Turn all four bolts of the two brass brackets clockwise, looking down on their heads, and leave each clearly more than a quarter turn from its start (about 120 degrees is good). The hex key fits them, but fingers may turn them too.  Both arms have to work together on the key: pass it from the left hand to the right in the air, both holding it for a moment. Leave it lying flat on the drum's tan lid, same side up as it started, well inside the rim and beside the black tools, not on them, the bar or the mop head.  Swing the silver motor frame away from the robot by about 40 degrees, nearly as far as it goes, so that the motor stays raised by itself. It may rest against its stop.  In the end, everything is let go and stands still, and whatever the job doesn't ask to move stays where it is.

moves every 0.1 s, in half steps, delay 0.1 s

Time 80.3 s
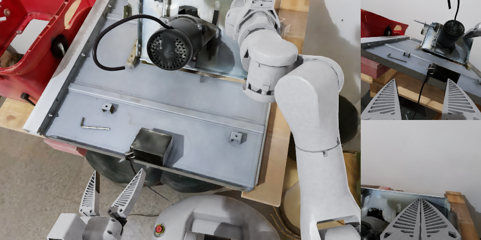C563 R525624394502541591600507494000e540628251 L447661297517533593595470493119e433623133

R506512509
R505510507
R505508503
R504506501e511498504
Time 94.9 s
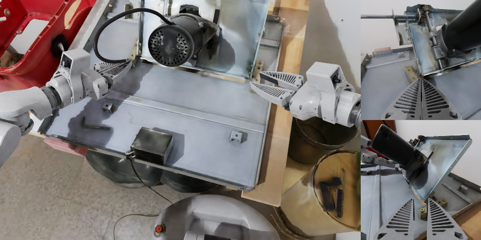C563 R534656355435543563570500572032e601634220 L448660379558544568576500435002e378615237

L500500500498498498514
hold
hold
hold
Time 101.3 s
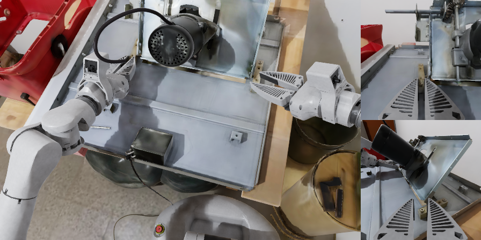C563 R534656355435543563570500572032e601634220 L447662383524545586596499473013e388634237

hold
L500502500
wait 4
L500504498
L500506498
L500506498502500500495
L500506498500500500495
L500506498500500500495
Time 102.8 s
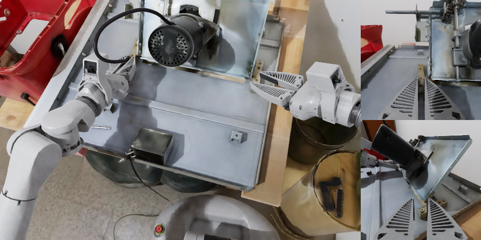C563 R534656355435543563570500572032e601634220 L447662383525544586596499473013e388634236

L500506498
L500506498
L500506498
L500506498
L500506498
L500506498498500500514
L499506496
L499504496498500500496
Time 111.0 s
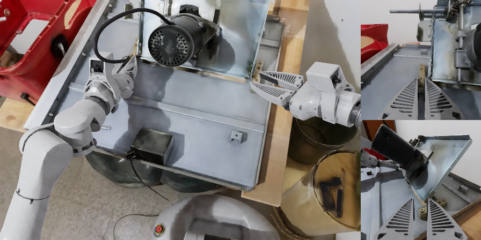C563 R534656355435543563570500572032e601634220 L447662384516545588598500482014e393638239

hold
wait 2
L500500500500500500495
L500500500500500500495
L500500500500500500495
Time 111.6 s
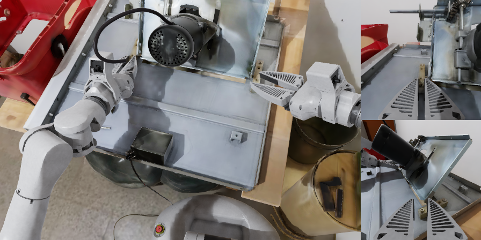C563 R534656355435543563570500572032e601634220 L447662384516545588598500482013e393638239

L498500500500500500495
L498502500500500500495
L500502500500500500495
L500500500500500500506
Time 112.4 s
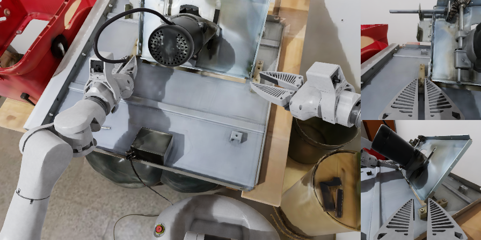C563 R534656355435543563570500572032e601634220 L447662384516545588598500482013e393638239

hold
hold
L500500500500500500492
L500500500500500500492
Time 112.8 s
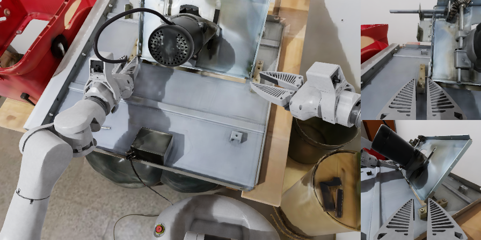C563 R534656355435543563570500572032e601634220 L447662384516545588598500482023e393638239

L500500500500500500495
hold
hold
hold
L500498502
L498496502
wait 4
L500500502500500500495
L500500500500500500495
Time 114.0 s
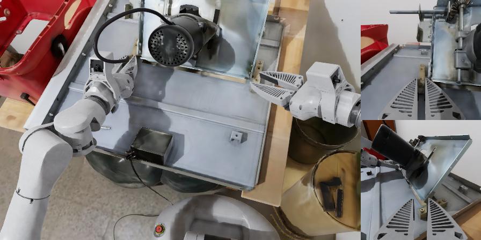C563 R534656355435543563570500572032e601634220 L447662384516545588598500482014e393638239

L500500500500500500495
L498500500500500500495
L498500500500500500495
L500500500500500500506
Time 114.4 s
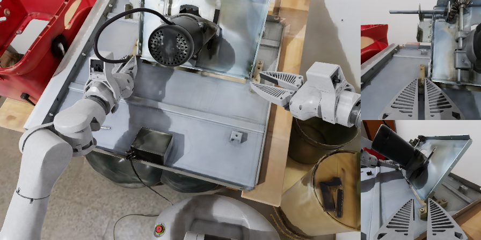C563 R534656355435543563570500572032e601634220 L447662384516545588598500482013e393638239

hold
hold
hold
L498500500500500500514
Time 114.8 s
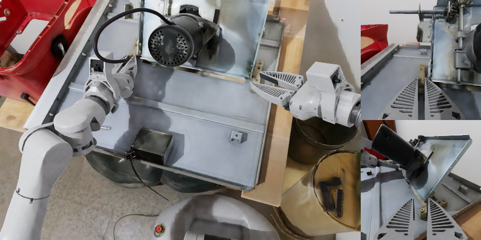C563 R534656355435543563570500572032e601634220 L447662384516545588598500482013e393638239

hold
hold
L500502500500500500492
L500502500500500500492
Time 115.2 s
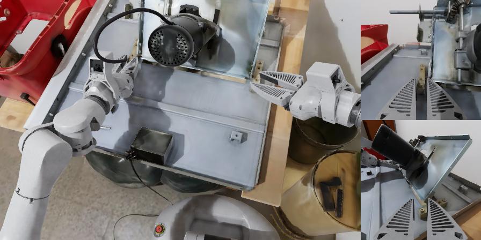C563 R534656355435543563570500572032e601634220 L447662384516545588598500482023e393638239

L500500500500500500495
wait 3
L500500498
L499498496
hold
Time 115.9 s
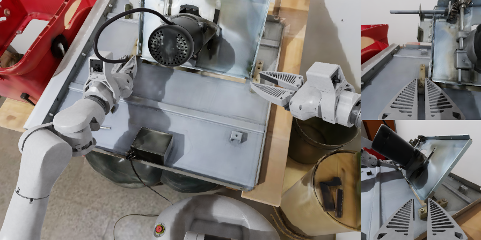C563 R534656355435543563570500572032e601634220 L447661384516545588598500482015e393638239

hold
L500500498500500500495
L500500498500500500495
L502500500500500500495
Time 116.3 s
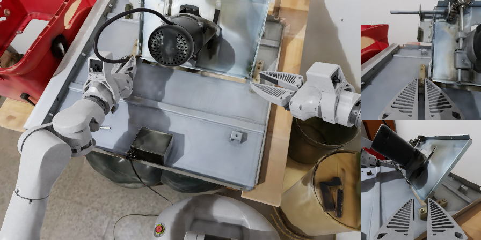C563 R534656355435543563570500572032e601634220 L447661383516545588598499482013e393638239

L500500500500500500495
L500500500500500500495
L500500500500500500495
L500500500500500500506
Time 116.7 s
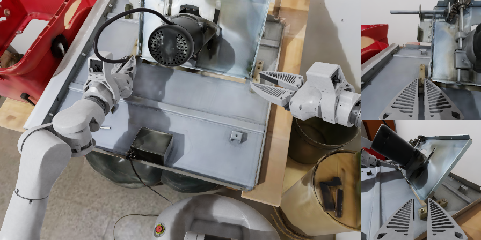C563 R534656355435543563570500572032e601634220 L447661383516545588598499482011e393638239

hold
hold
hold
hold
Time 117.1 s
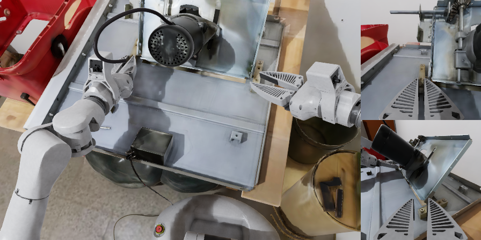C563 R534656355435543563570500572032e601634220 L447661383516545588598499482011e393638239

L500500500500502500500
L500500500500506500500
L500500500500508500500
L500500500500510500500
L500500500500510500500
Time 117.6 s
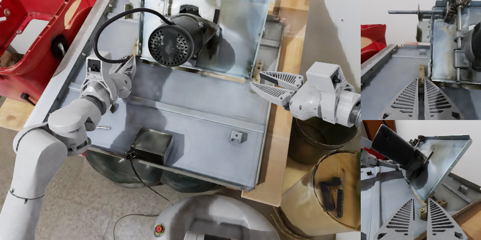C563 R534656355435543563570500572032e601634220 L447661383519545587598499479011e391636238

L500500500500512500500
L500500500500512500500
L500500500500512500500
L500500500502512500500
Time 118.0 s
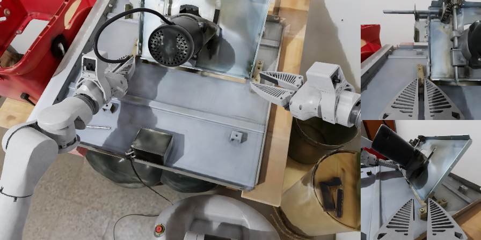C563 R534656355435543563570500572032e601634220 L447661383526546585596499471011e387632238

L500500500502512500500
L500500500500510502500
L500500500500510502500
L500500500500512500500
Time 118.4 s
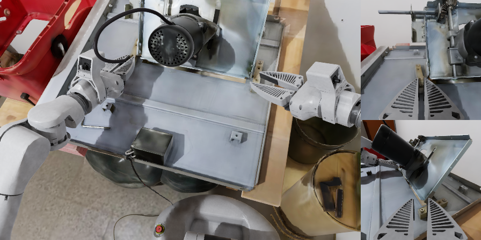C563 R534656355435543563570500572032e601634220 L447661383533545583593499463011e384628237

L500500500500512500500
L500500500500512500500
L500500500500512500500
L500500500500512500500
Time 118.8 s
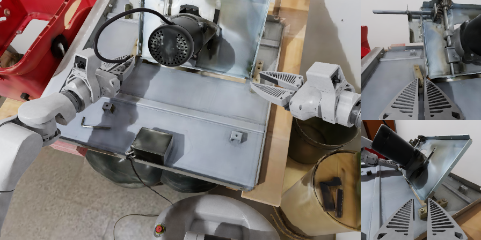C563 R534656355435543563570500572032e601634220 L447661383541545579589499455011e382624237

L500500500500512502500
L500500500500500500500
L500500500500500500500
hold
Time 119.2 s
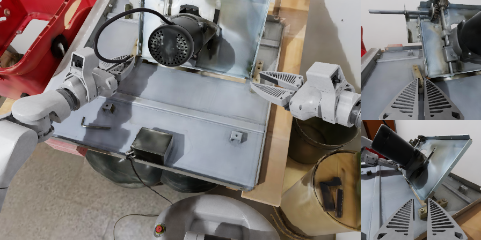C563 R534656355435543563570500572032e601634220 L447661383544545578587499451011e381622238

L500500502
L501500504
L500500502
L500500500
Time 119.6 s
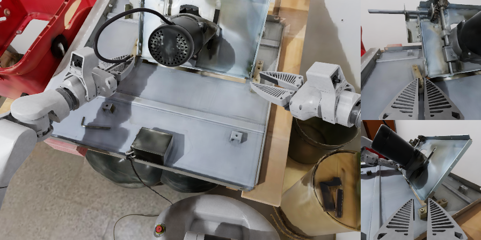C563 R534656355435543563570500572032e601634220 L447661383545546577587499450011e381621238

L500498498
hold
L500498500
hold
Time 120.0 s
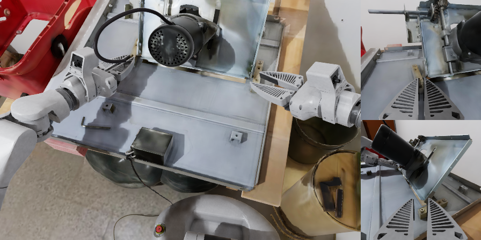C563 R534656355435543563570500572032e601634220 L447661383545545577587499450011e381621238

hold
hold
L503500506
L503500506
L503500508e503500506
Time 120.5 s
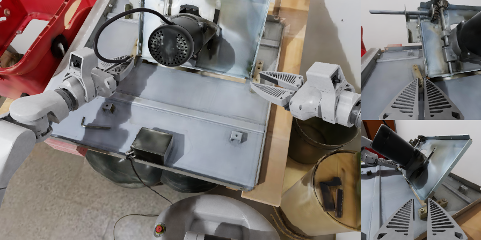C563 R534656355435543563570500572032e601634220 L447661382545545577587499451010e380621237

L504502509e504500509
L508508513500502502495e506500513
L506506511500500502495e506502511
L504508511e506502511
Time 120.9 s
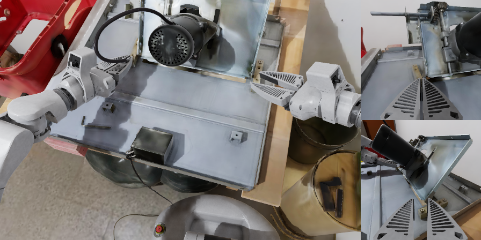C563 R534656355435543563570500572032e601634220 L447660382545545577587499450003e380621237

L504510509e506502511
L507522515e511504516
L501504516e508504511
L505516519500500502506e511506518
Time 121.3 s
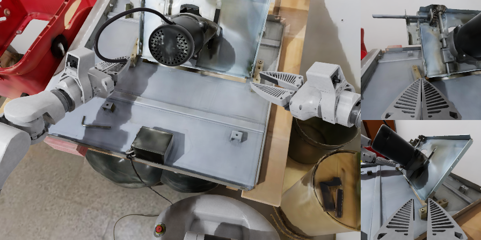C563 R534656355435543563570500572032e601634220 L447660381545546577587499450000e379621236

L502496514
L500498510
L499496508
L502500510
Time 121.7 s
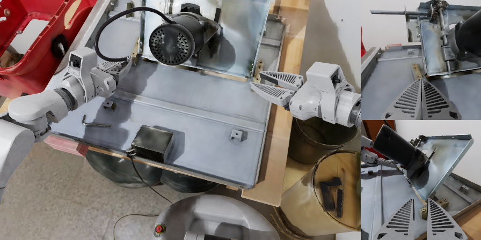C563 R534656355435543563570500572032e601634220 L447661382545546577587499450000e380621237

L501496508
L502500510e505504507
L499496508
L500500512e505504507
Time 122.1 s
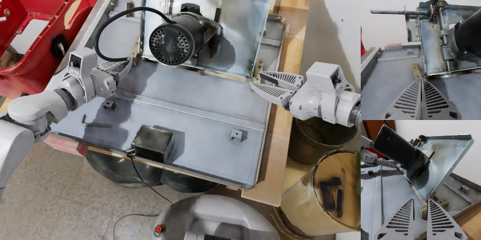C563 R534656355435543563570500572032e601634220 L447661382545546576586499450000e380621237

L500494510
L500498512e505504507
L498494511
L498498513e505504505
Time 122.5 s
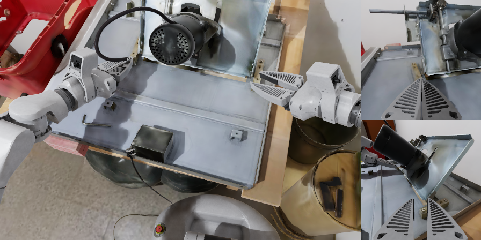C563 R534656355435543563570500572032e601634220 L447661382546546576586498449000e380621237

L497494509
L498498511e505506505
L499496508
L501498506e505504503
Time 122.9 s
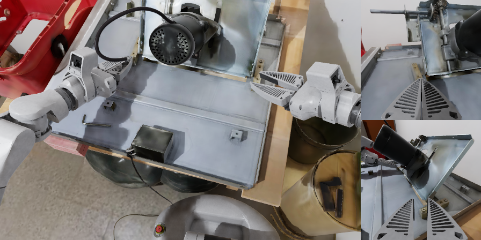C563 R534656355435543563570500572032e601634220 L447661382545546577586499450000e380621238

L499496506
L499498508e505506505
L499498508
L501498504
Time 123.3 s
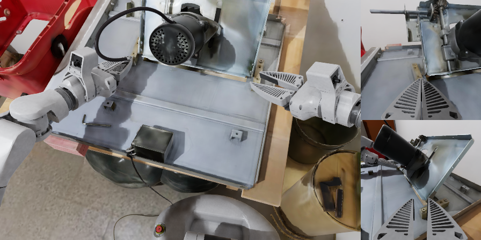C563 R534656355435543563570500572032e601634220 L447661383545546577586499450000e380621238

L499498504
L499498504
L499494506502492500518
L497490507502486500518
L500500500500500500516
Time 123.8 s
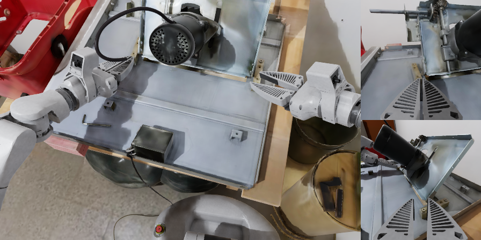C563 R534656355435543563570500572032e601634220 L446661383543546578588499452009e381622238

L500500500500500500500
L479494510503494504500
L495496505
hold
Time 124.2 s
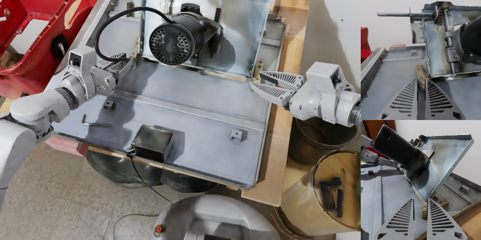C563 R534656355435543563570500572032e601634220 L445660384541545579589500454017e381623237

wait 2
L502502502500486500500
L504500501500474500500
L512500500500470498500
L500500500500500500500
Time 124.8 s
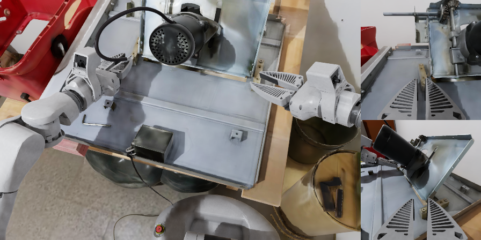C563 R534656355435543563570500572032e601634220 L445660384530546583594501465018e384627237

L500500500500500500500
L496504499
L492502499
L492498501
